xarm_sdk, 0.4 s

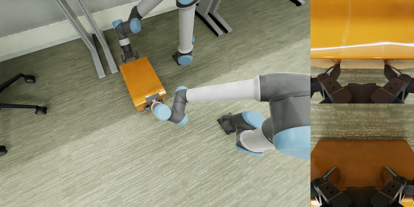R 511 -442 115, 2 53 -85, -100 1 -1, 85. L 513 -25 107, 0 -52 -85, -100 0 0, 85. Camera 596 204 797, -14 -29 -94, -90 44 0
right.set_servo_cartesian([510.8, -441.5, 114.6, -179.3, 31.7, -90.3])
right.set_gripper_position(850)
left.set_servo_cartesian([513.0, -25.1, 106.8, 179.9, -31.5, -90.0])
left.set_gripper_position(850)

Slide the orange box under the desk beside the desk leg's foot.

right.set_servo_cartesian([506.6, -474.0, 111.2, -179.8, 32.0, -90.2])
right.set_gripper_position(849)
left.set_servo_cartesian([507.7, -65.9, 108.5, 179.9, -32.7, -89.9])
left.set_gripper_position(849)
